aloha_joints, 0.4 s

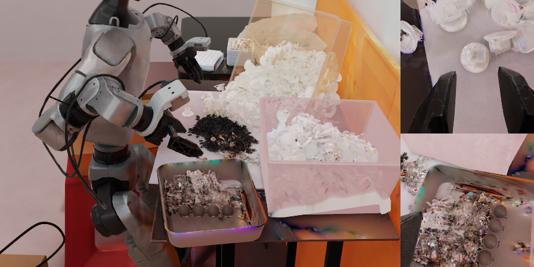R joints 28 -38 -71 -46 35 69 68, 160 -280 172, 74 33 -58, 37 -93 -6, 82. L joints 23 45 42 -42 -11 74 -58, 173 293 56, 54 -17 -82, -27 -96 2, 29. Camera 189 -1215 698, -1 88 -48, 100 1 0
[0.399, 0.782, 0.730, -0.733, -0.187, 1.296, -1.010, 0.35, 0.491, -0.668, -1.234, -0.806, 0.612, 1.202, 1.187, 1.00]

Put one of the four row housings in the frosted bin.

[0.346, 0.723, 0.586, -0.637, -0.141, 1.193, -0.915, 0.35, 0.491, -0.668, -1.234, -0.806, 0.612, 1.202, 1.187, 1.00]
